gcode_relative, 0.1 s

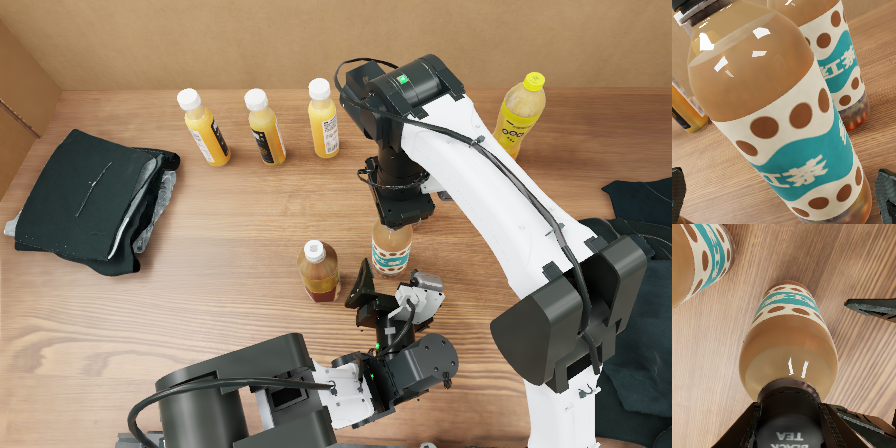R 341 -37 193, -2 -1 -100, -96 -28 2, 29. L 285 -34 103, 98 4 -17, -4 -90 -44, 91. Camera 49 8 752, 44 7 -89, 4 -100 -6

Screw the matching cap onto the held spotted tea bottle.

T1 G91 G1 X0.0 Y0.0 Z0.0 A0.0 B0.0 C0.0 S18.2
T2 G91 G1 X-4.0 Y6.6 Z15.0 A4.3 B1.3 C-3.0 S91.8
